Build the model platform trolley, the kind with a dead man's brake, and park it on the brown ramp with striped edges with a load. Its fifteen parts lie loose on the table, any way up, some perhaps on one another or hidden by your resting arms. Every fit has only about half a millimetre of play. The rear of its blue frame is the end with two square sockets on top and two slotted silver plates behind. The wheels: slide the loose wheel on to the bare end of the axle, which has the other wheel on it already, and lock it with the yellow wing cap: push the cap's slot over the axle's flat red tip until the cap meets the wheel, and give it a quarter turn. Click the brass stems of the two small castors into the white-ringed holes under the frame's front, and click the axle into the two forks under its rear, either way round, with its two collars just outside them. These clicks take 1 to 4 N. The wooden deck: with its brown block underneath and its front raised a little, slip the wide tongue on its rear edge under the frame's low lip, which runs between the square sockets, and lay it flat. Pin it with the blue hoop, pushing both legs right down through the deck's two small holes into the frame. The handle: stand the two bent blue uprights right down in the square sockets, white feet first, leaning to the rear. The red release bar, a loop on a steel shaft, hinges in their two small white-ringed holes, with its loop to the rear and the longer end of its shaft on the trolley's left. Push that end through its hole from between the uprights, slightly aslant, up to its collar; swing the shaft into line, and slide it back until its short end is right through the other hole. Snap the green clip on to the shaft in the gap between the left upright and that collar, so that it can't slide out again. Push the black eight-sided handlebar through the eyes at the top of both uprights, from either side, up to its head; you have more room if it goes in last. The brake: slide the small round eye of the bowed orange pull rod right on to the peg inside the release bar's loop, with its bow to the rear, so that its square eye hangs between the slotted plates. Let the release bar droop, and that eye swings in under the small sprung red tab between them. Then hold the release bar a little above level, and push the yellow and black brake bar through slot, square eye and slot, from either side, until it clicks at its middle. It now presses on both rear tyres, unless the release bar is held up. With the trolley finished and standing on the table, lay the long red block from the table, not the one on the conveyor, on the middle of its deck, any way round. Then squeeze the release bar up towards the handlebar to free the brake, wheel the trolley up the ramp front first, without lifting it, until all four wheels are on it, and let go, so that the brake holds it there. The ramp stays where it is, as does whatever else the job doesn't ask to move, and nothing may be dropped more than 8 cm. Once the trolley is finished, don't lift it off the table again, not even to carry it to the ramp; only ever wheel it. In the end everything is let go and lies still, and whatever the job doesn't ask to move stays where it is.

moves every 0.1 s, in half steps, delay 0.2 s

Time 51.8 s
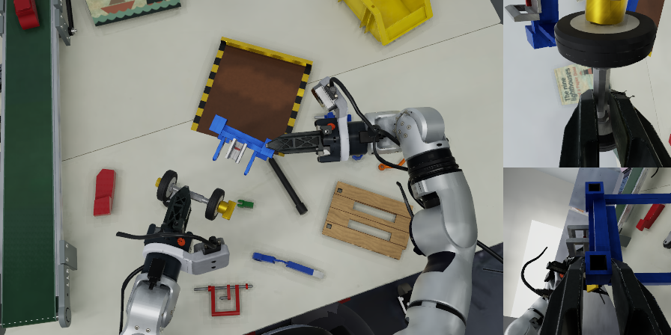C570 R503687322400507495504594535018e562677291 L478696310523517596488598485009e440692233

L543496505523506508492e522534516
L529496502517504506492e518526509
L525494501515504505492
L526490509511506504492
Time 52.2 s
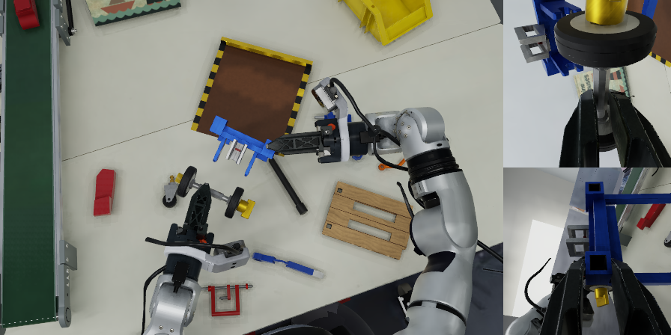C570 R504687322400506494504594534018e562677291 L483697312523508597483598496009e444696236

L527490514506504502492
L522488516
L519490513
L515492512
